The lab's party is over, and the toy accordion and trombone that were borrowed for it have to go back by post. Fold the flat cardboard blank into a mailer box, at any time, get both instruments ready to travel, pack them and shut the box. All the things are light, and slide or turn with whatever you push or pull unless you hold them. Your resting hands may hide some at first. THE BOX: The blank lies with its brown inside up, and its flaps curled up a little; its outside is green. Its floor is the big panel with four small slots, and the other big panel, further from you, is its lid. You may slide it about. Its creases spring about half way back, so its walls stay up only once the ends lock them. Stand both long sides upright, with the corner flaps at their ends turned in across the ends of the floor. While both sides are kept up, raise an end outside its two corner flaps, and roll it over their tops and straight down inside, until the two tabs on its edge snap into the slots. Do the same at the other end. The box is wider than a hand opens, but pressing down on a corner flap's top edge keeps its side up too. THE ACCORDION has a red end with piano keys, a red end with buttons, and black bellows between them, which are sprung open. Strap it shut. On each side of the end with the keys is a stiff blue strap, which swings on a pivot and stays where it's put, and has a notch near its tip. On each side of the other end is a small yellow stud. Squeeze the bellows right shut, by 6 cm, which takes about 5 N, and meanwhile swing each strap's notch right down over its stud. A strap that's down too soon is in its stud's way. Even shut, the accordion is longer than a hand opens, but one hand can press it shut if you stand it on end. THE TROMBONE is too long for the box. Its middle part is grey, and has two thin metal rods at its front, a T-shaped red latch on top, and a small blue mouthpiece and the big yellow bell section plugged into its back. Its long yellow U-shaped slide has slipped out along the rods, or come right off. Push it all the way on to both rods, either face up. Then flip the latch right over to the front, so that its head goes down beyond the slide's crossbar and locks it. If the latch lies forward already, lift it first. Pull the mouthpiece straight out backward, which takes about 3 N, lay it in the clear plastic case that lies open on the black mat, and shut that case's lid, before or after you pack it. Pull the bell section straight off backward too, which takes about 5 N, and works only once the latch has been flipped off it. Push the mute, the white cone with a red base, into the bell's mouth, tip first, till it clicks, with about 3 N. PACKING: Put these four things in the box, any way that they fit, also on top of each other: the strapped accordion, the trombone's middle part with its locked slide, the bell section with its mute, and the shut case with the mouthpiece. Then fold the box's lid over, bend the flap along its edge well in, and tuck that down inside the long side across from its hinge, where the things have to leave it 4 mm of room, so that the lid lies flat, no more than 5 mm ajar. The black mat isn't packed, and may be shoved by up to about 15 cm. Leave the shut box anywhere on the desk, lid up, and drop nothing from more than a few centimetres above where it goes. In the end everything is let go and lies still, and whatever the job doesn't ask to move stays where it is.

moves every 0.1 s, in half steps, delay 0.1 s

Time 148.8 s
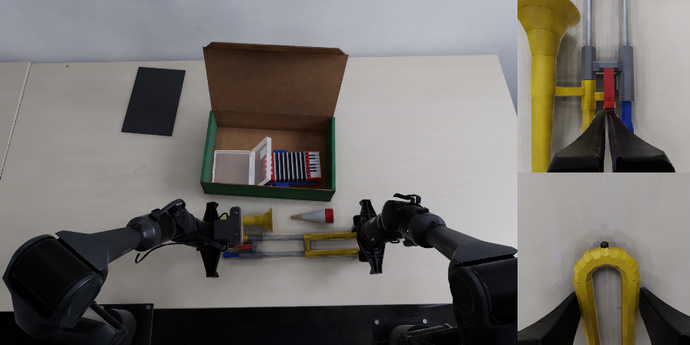C566 R559724304485599499504500400055 L483720302542591502505500400002

hold
R484498499
R464498500
R450498499500500502490 L500502500
R448500499 L500502500500502500500
R446500499
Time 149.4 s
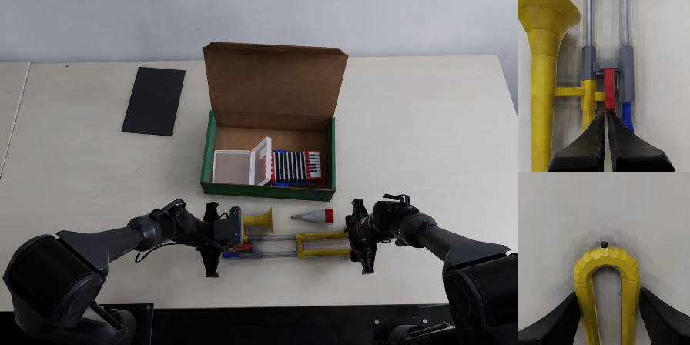C566 R553724304484599499504500400055 L483720302542591502505500400002

R446500499 L500502498
R444500499
R446500499
R448498499 L500502500
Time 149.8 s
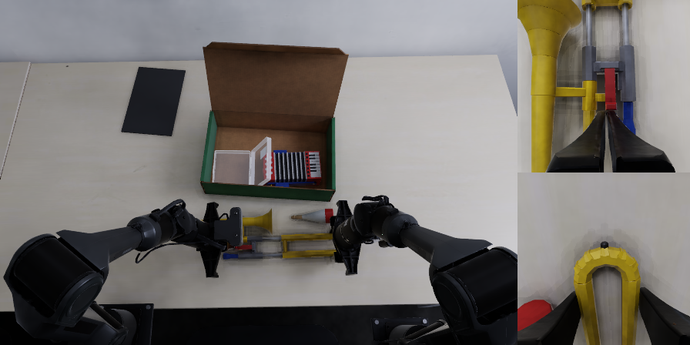C566 R544724303484599498504499400055 L483720302542591502505500400002

R452498499 L500502500
R460498500 L500502498
R466500502 L502502498
R472498504
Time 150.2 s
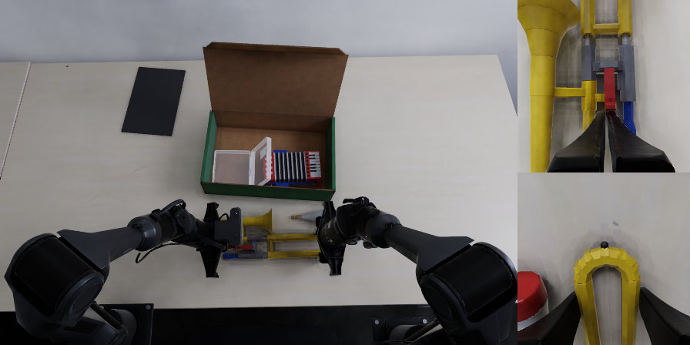C566 R536724303484599498503499400055 L483720301542591502504500400002

R476498503
R486498503 L506500500
R492498502 L512496499
R492498502 L516486499
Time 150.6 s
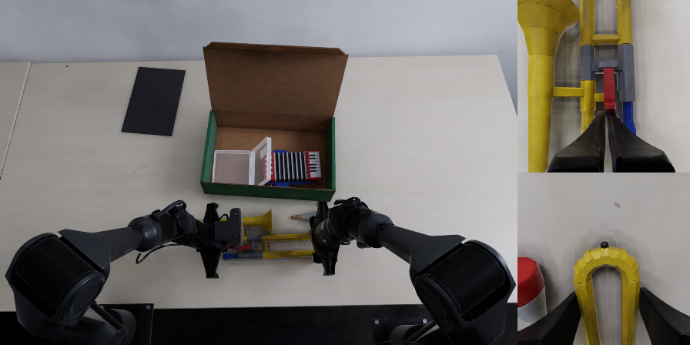C566 R534724303484599499503499400055 L483721301541591502505500400002

R492498502 L520476501
R492498502 L524466501
R492498502 L530460502
R494498502 L538456502502504494500
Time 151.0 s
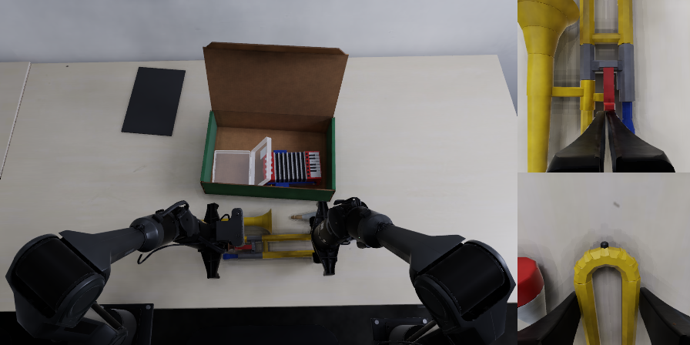C566 R534724303485599499503499400055 L483720301539592502506499400002

R494498500 L544454502502504494500
R494498500 L538452502502504492500
R492498500 L530450502502504492500
R496498500 L518454503501504490500
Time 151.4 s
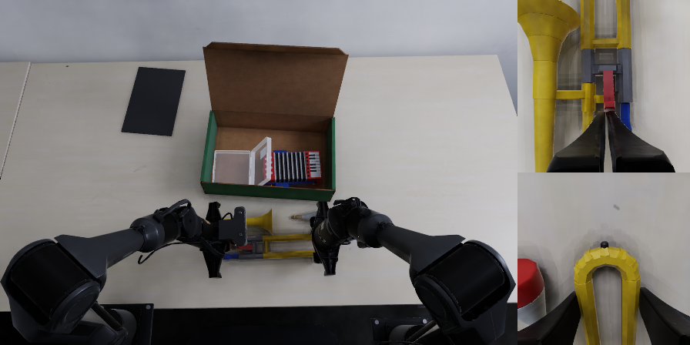C566 R534724303485599498504499400055 L484718301538593501505499400002

R498498500 L506462504502504492500
R500498502 L500474504502502494500
L494484502
L490490505
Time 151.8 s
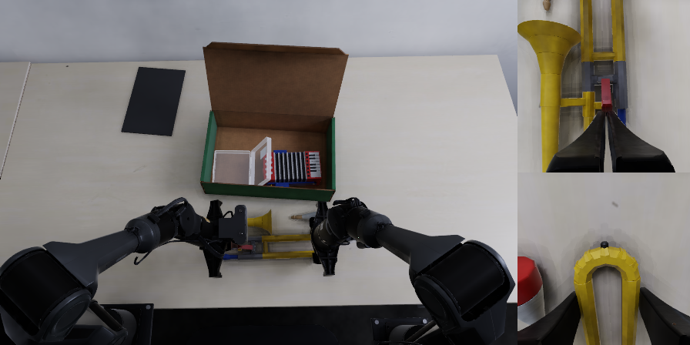C566 R534724303485599498504499400055 L485714301541591500504499400002

L486494503
L484498501
L482500501
L486498501
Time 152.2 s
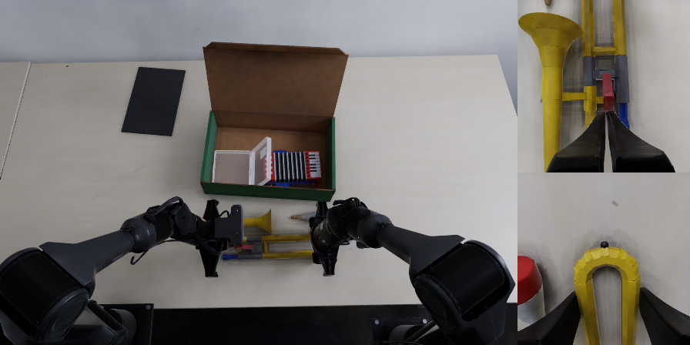C566 R533724303485599498504499400055 L483714301541591500503499400002

L492494502
L496492504
L498492504
L498492504
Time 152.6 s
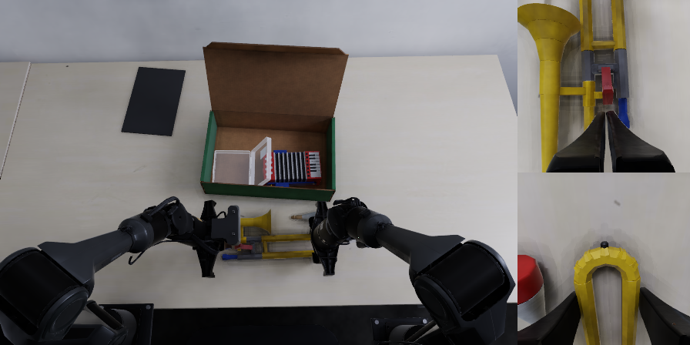C566 R533724303485599499504499400055 L482715301541591500503498400002

L498490502
L500492502
L500496500
hold
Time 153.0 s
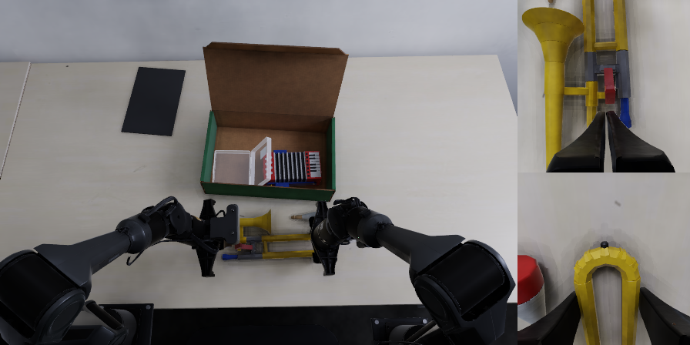C566 R533724303485599499504499400055 L482714301542591501504500400002

hold
L494518496
L488534493
L490546497
L492552502
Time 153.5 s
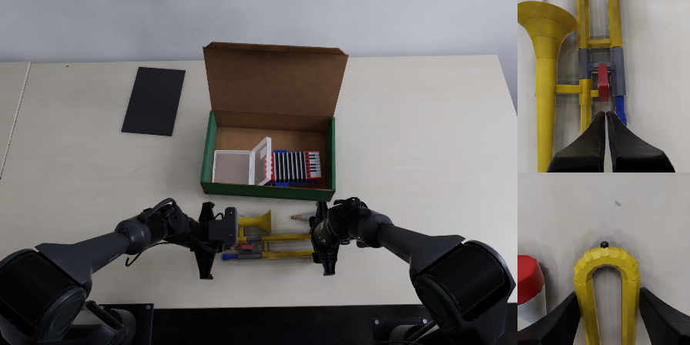C566 R533724303484599499504499400055 L481716299543590499503498400002

L504538508
L512526507
L520514505
L526508505
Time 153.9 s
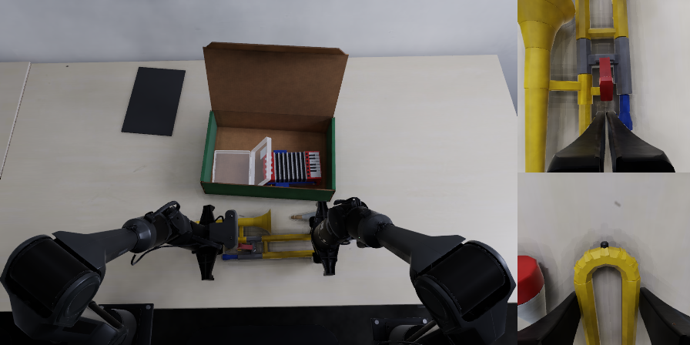C566 R533724303484599499504499400055 L482721300543590500504499400002

L527492509
L525482511
L527474509502500506500
L535464508502502506500
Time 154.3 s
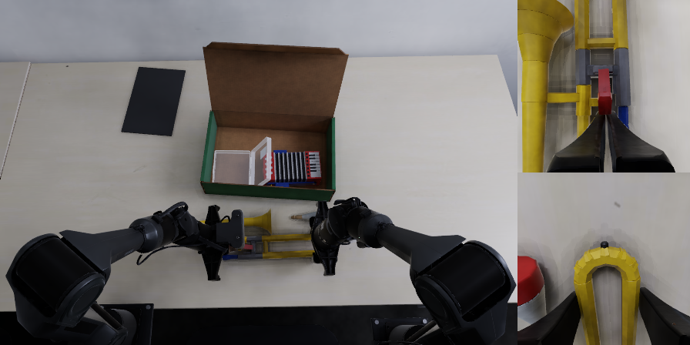C566 R534724303485599499504499400055 L484720300541591500505498400002

L546464507503502510500
L550468507503502512500
L554480507503500518500
L554492505501500522500
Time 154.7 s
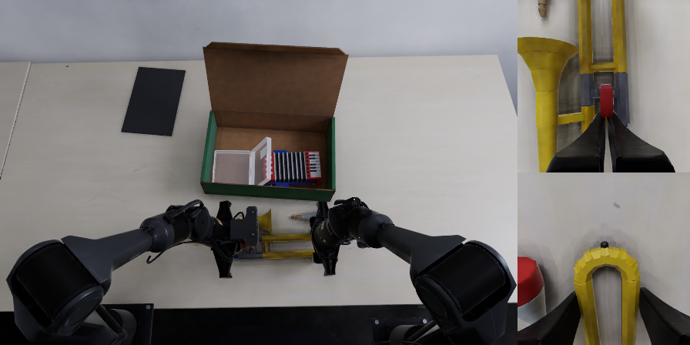C566 R534724303485599499504499400055 L491715301536593501504499400002

L550510505499500526500
L542520504499500526500
L528518504501500520500
L522520503501500518500
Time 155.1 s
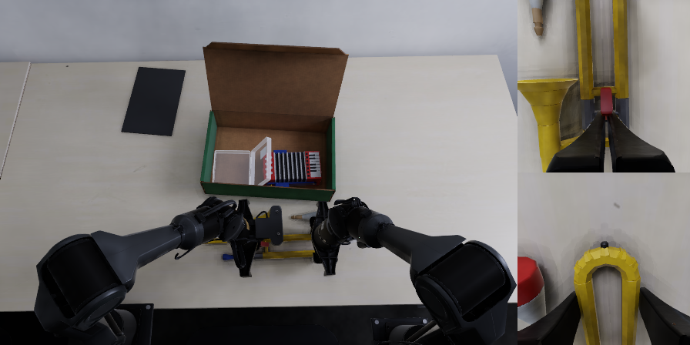C566 R534724303485599499504499400055 L498716301524597500504499400002

L518522503501502516500
L518524503501502514500
L514520503503502512500
L508518502500502508500
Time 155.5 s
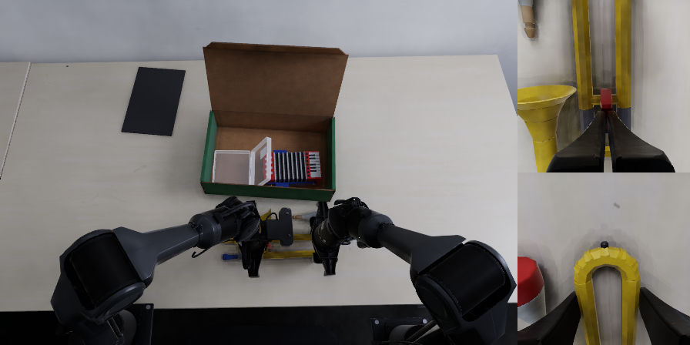C566 R534724303485599499504499400055 L500719301515599499505499400002

L502516498500502506500
L498518496498502506500
L496520494498502506500
L498518494498502506500
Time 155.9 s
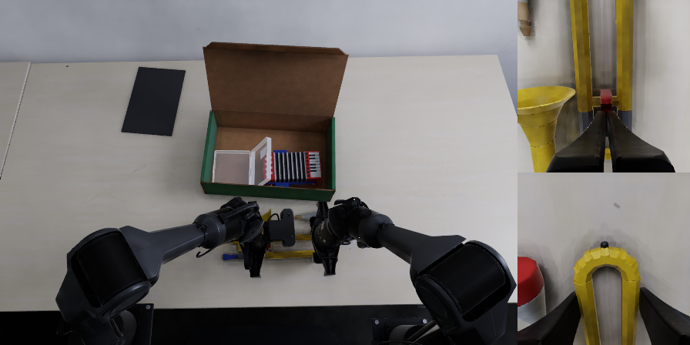C566 R534724303485599499504499400055 L500720301514599499505498400002

L498516496498502506500
L498516496498502506500
L498516496498504506500
L500516496498504506500
L500516496498504504500
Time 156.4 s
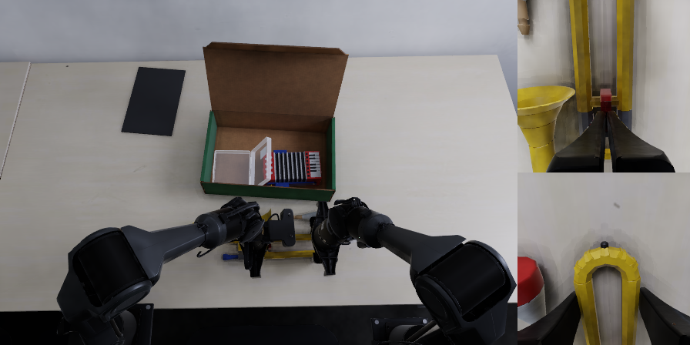C566 R534724303485599499504499400055 L500720301513599499505498400002

L498514496
L498512496
L498512496
L500506498500500502534
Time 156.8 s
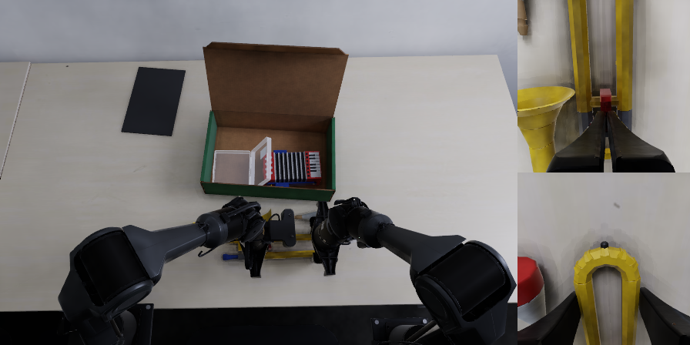C566 R534724303485599499504499400055 L500720301512599499504498400002

L500500500500500500534
L498482502500500500520
L495464510
L470462504504498500500
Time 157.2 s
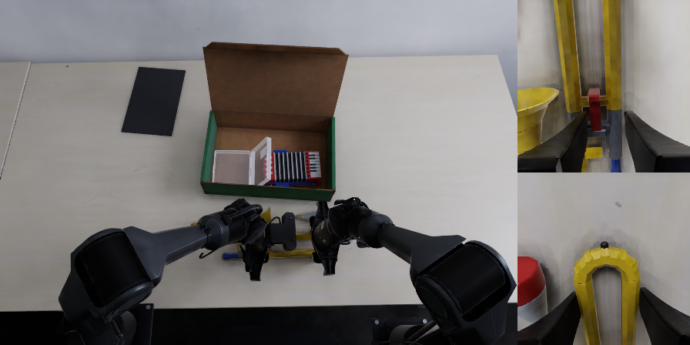C566 R534724303484599499504500400055 L499720299510599496503496400035

L448462497
L429474490506498502500
L419486484504500504500
L437490489
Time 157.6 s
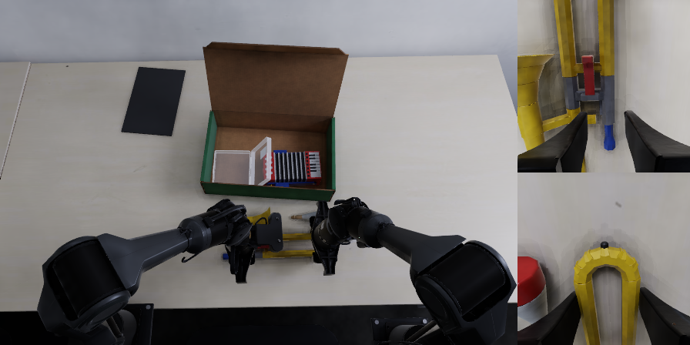C566 R534724303484599499504500400055 L490716297508600497504496400035

L450498495506500500500
L460506498506502500500
L476504503508502498500
L492512508508502496500
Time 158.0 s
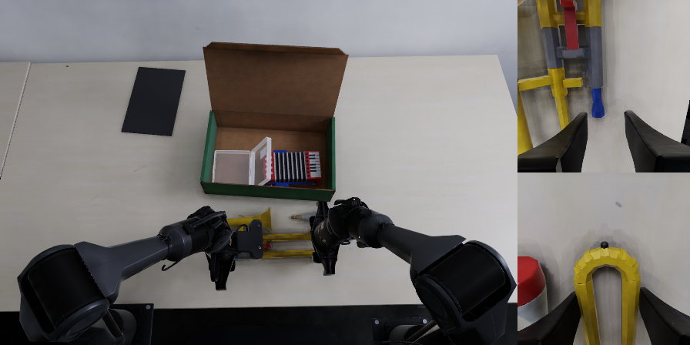C566 R534724303484599499504500400055 L480717293504600496505496400035

L503516512508500494500
L507518512506500494500
L505514510504500496500
L503514510
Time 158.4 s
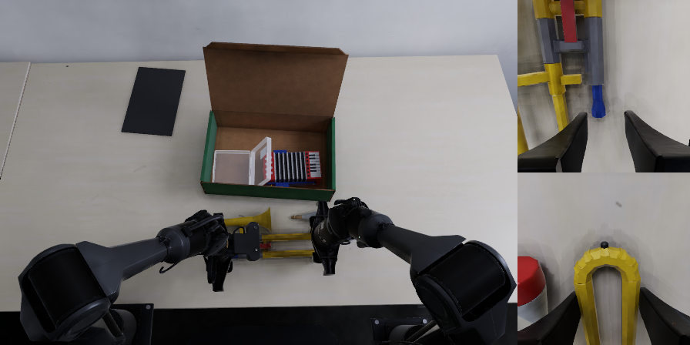C566 R534724304484599499504500400055 L480720294504600498504498400035

L504516508
L504518508
L504518508504500496500
L504518508504500496500
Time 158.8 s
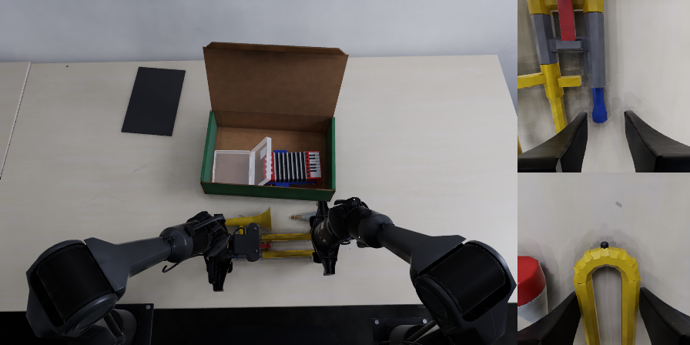C566 R534724304484599499504500400055 L479722294504600498504498400035

L506512506
L506506506
L506502506
L506500506
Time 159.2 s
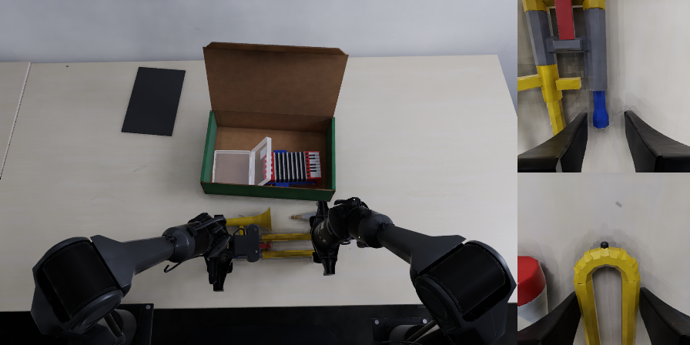C566 R534724304484599499504500400055 L479724294504600499504498400035

L506500506
L504500504
L504500504
hold
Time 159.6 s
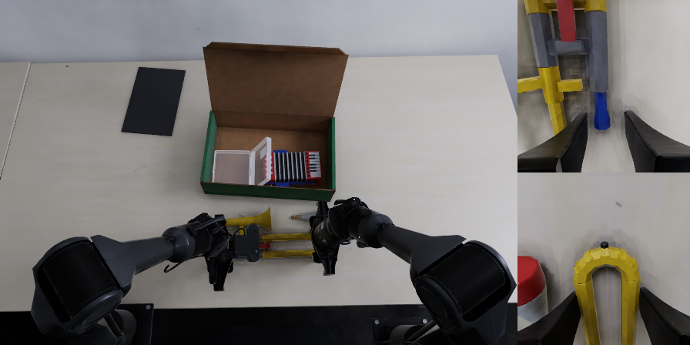C566 R534724304484599499504500400055 L480724295505600499504499400035

hold
hold
hold
hold
L502500504500498500477
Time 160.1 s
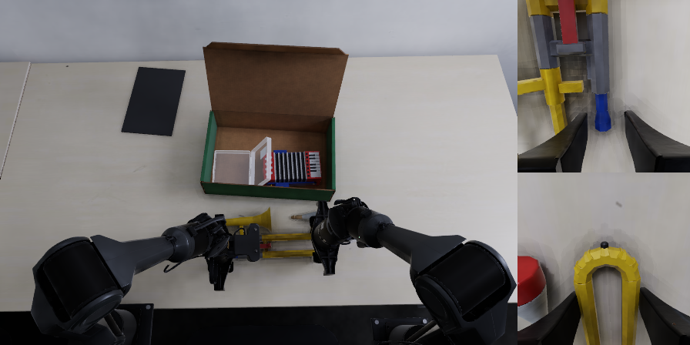C566 R534724304484599499504500400055 L480724295505600500504499400035

L502500506500496498477
L502500506500496498488
L504500504
L504500504
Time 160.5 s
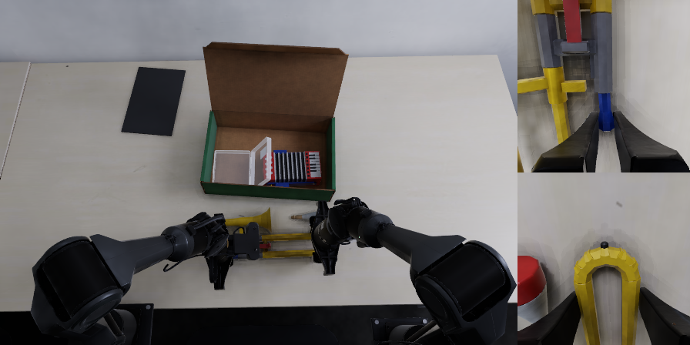C566 R534724304484599499504500400055 L480724295506600499505499400014

L504500504
R504502498 L498502500498500502500
R506504496498500498490 L492502496498500504500
R510504493 L484506493496500508500
R513506489496498496490 L477508487493502510500
R510506493 L469506490494502508500
R508504494498500498490 L462502494496502506500
R508504494 L464504492496500506500
R506504494 L461502490498500504500
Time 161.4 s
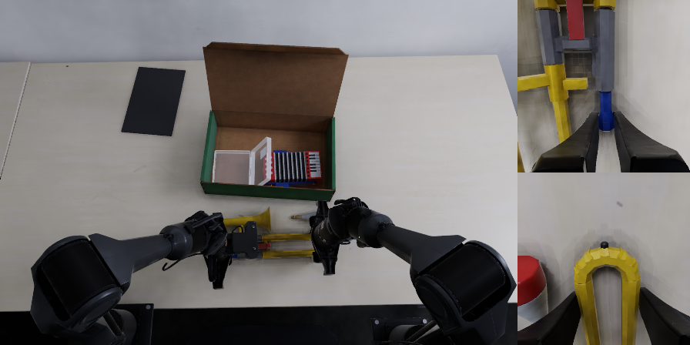C566 R534724304484599499504500400055 L478724296506600499505499400014

R504502496 L464500492
R504502496498500500490 L465500492500502502500
R502502496 L470498494
R500502498 L472498496500502500500
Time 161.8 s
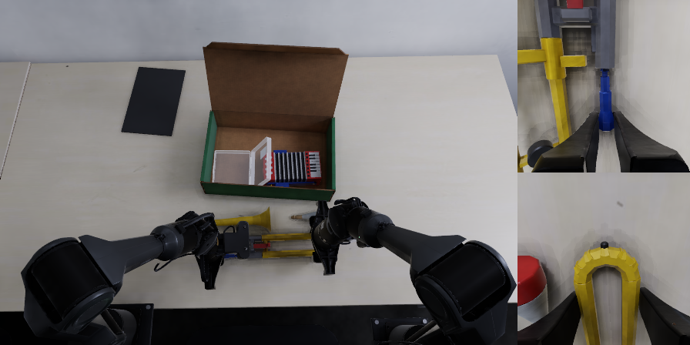C566 R533724304484599499504500400055 L474724295505600499507499400014

R500500498500502500490 L472496496
L478496497502502498500
L488496497
L494496496
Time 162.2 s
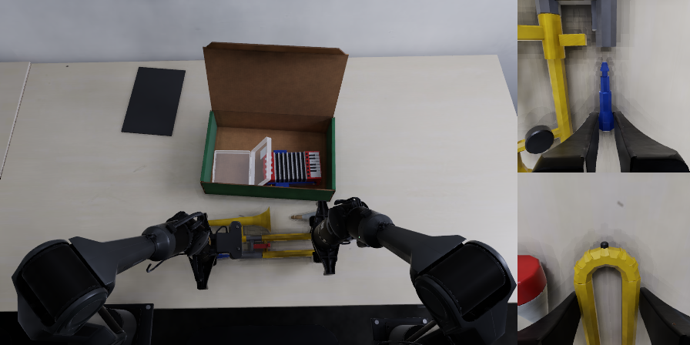C566 R533724304484599499504500400055 L470724295505600499506499400014

L496496496
L498496496
L498496496
L498496498
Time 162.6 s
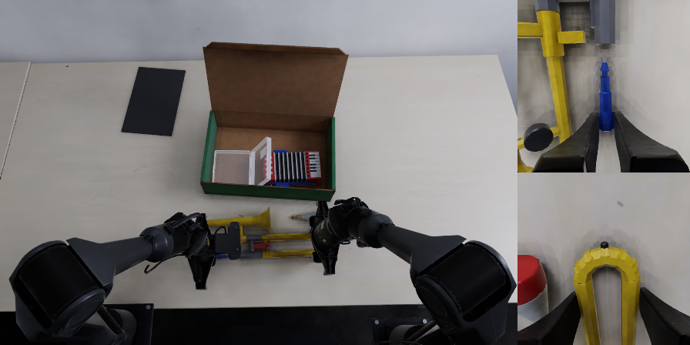C566 R533724304484599500504500400055 L470724295506600500506499400014

hold
hold
hold
hold
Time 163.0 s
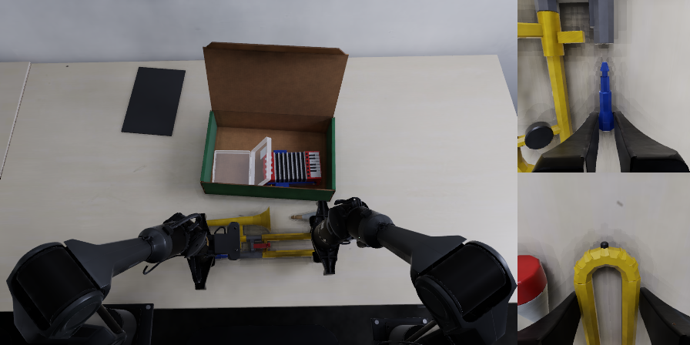C566 R533724304484599500504500400055 L470724295506600500505500400014

L511486473498502500495
L523474451496502500504
L531468436
L540446466496504502500
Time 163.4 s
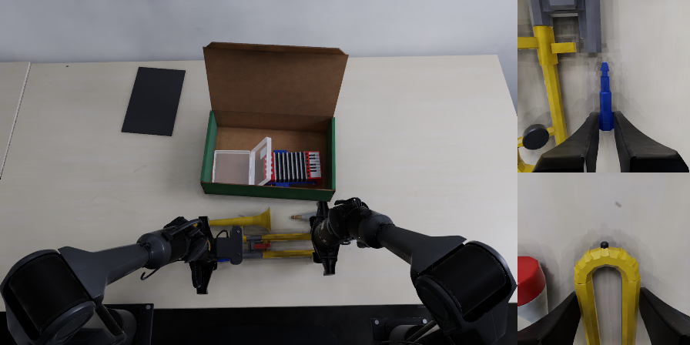C566 R534724303484599499504500400055 L473721292508600500504500400014

L550426503498506502500
L553418553500508502500
L545420586504506502500
L525440593504506504500
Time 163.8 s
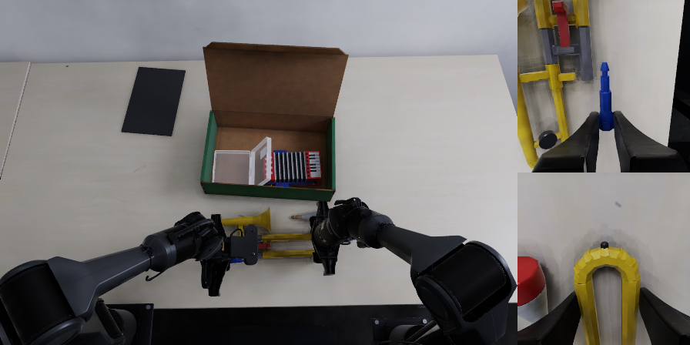C566 R534724303484599499504500400055 L482708295509600499502499400014

L509458590502506506500
L502470580500506506500
L499476582500504506500
L495478584500504506500
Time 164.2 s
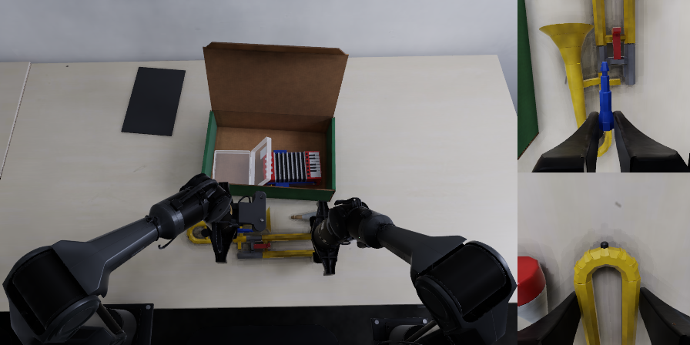C566 R534724303484599499504500400055 L484701309508600500500500400014

L491480585502504506500
L487486585502504506500
L483490587502504506500
L481492585502504506500
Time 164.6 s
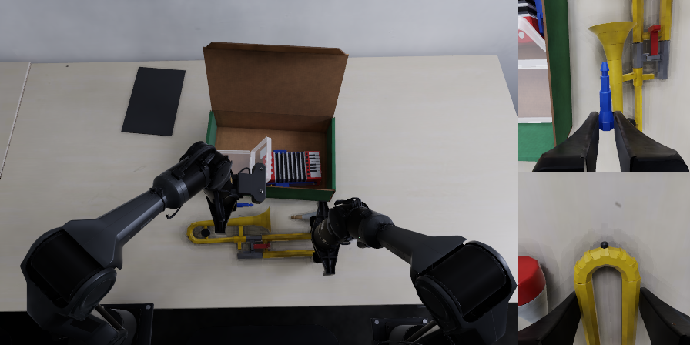C566 R534724303484599499504500400055 L483698323507600501499501400014

L479498587502504506500
L479504587502504506500
L479508585502502506500
L479518583502502506500
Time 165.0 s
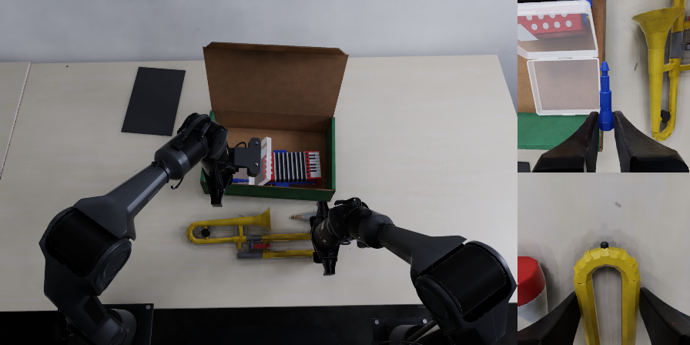C566 R534724303484599499504500400055 L480698337506600503498503400014

L481526583502502506500
L482530581502502504500
L492546571500502506500
L497558560498502506500
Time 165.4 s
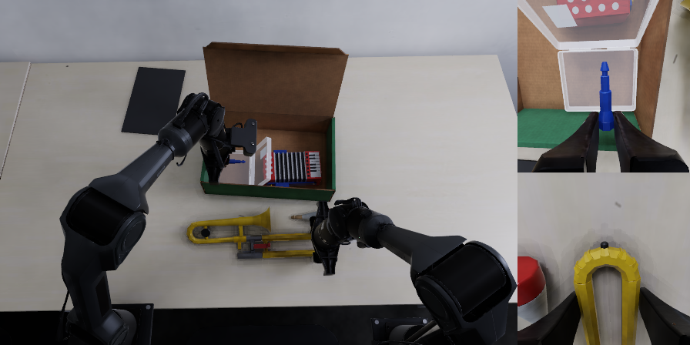C566 R534724303484599499504500400055 L477703350505600504498504400014

L501562550498502506500
L502546534498502506500
L501536522
L499534514500502504500
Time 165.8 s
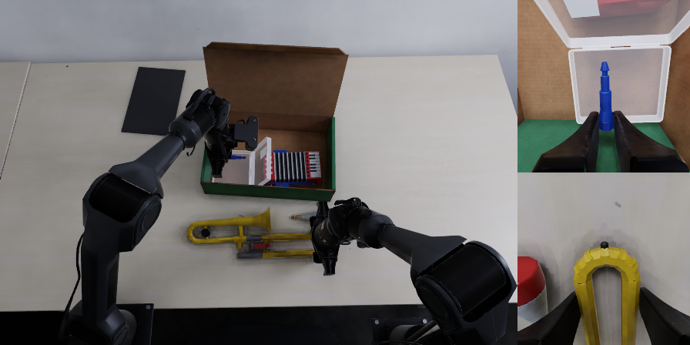C566 R534724303484599499504500400055 L477711355502600501498501400014

L501526512
L501528512500502502500
L501528512
L501528512500500502500
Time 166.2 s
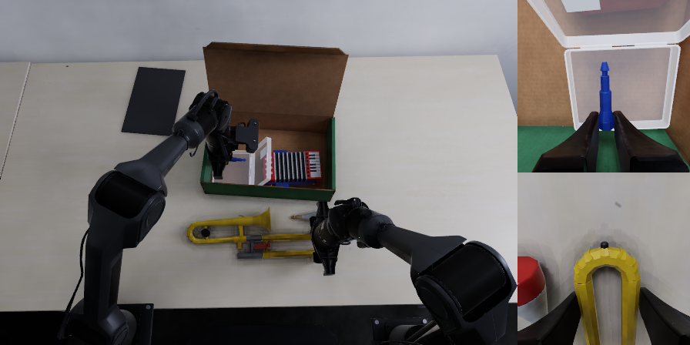C566 R534724303484599499504500400055 L477715355501600500497500400014

L501520512
L501518510
L501516512
L501520512502500502500
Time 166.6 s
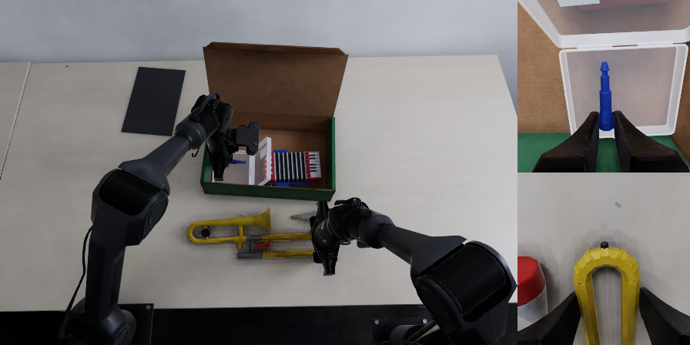C566 R534724303484599499504500400055 L477718355501600499497499400014

L499524510
L498522508
L500514508
L500510508
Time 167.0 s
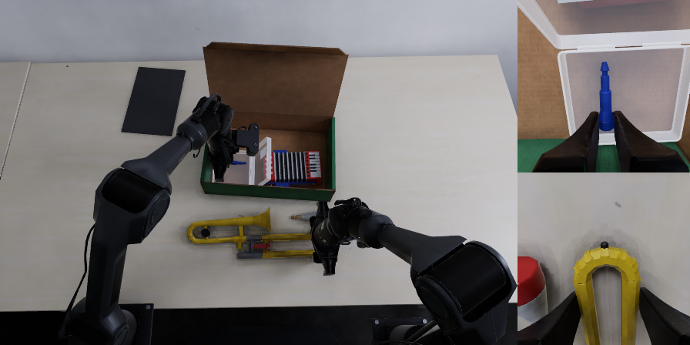C566 R534724303484599499504500400055 L477720355501600499497499400014

L498508506
L498508506
L498508506
L498508506
L500506506
L500502506
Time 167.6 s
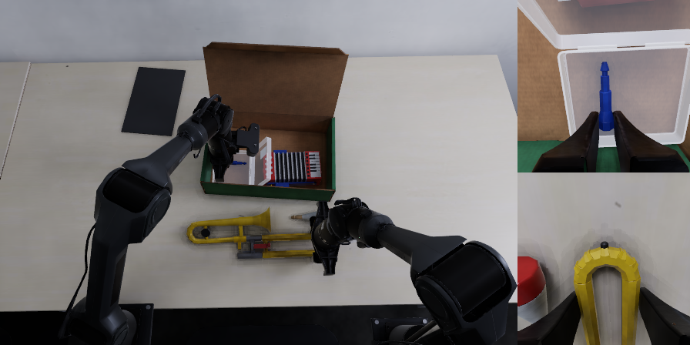C566 R534724303484599499504500400055 L477721355500600499497499400014

L502500504
L502498504
L502498504
hold
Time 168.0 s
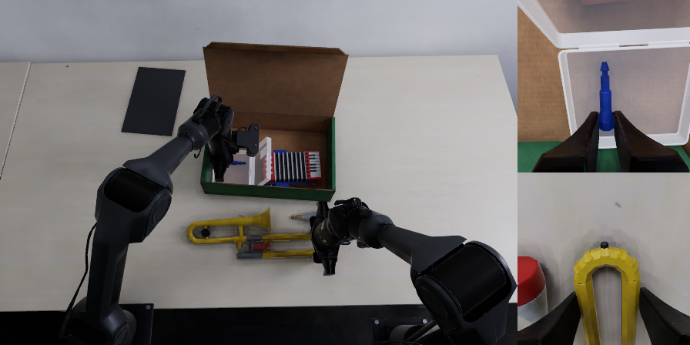C566 R534724303484599499504500400055 L477722356500600499497499400014

hold
hold
hold
L500500498498500500514
